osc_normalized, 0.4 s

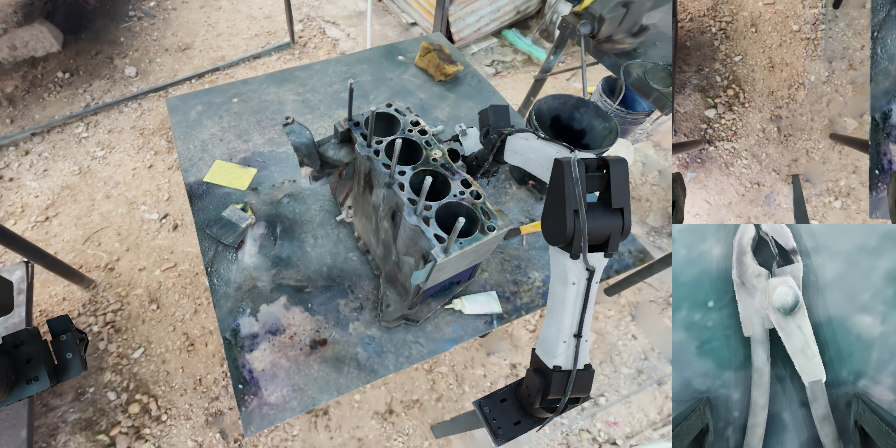R 513 -468 15, 44 -3 -90, -9 -100 -1, 70. L 281 364 306, 48 3 -88, 4 -100 -1, 98. Camera 47 69 773, 50 -20 -84, -37 -93 0

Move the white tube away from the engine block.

[-0.256, 0.012, 0.232, 0.003, -0.019, 0.134, -0.43, 0.000, 0.000, 0.000, 0.000, 0.000, 0.000, -1.00]
